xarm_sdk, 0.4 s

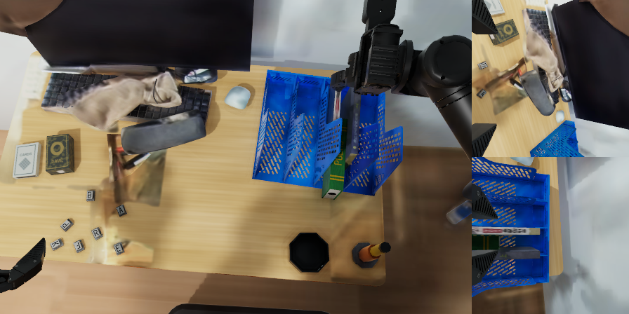R 612 -160 270, 32 -2 -95, -7 -100 -1, 42. L 266 459 302, 76 -28 -59, -34 -94 0, 108. Camera 148 61 1071, 34 2 -94, 6 -100 0
right.set_servo_cartesian([611.9, -160.5, 269.8, -179.7, -18.7, -4.1])
right.set_gripper_position(328)
left.set_servo_cartesian([266.1, 459.1, 301.6, -179.8, -53.6, -20.3])
left.set_gripper_position(850)

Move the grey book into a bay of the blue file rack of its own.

right.set_servo_cartesian([619.6, -156.7, 249.1, -180.4, -17.8, -4.4])
